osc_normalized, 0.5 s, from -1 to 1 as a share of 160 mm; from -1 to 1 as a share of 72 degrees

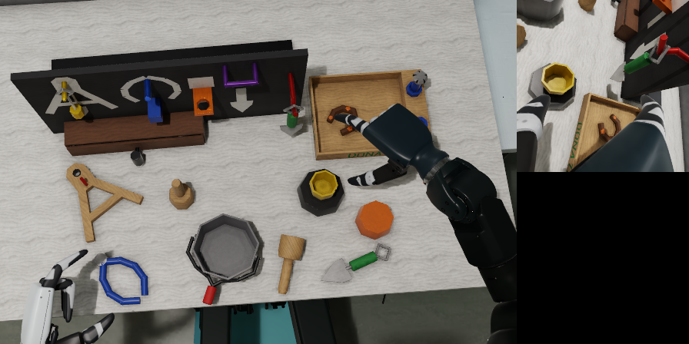R 534 -143 145, 24 69 -68, 86 17 48, 95, tips -2 29 199, 4 137 199, -12 80 139, -35 88 135, -57 99 133. L 322 268 164, 35 -94 -2, 91 33 23, 96, tips -19 50 164, -10 191 168, 5 111 123, 28 117 119, 51 127 115. Camera 150 28 1231, 30 -2 -95, -6 -100 0

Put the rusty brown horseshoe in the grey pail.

[0.393, -0.076, -0.287, -0.513, 0.020, 0.087, -0.88, -0.001, 0.013, 0.003, -0.002, -0.006, 0.001, 0.000, 0.000, 0.000, 0.000, 0.000, 0.000, 0.000, 0.000, 0.000, 0.000, 0.000, 0.000, 0.000, 0.000, 0.000, -1.00, 0.000, 0.000, 0.000, 0.000, 0.000, 0.000, 0.000, 0.000, 0.000, 0.000, 0.000, 0.000, 0.000, 0.000, 0.000]
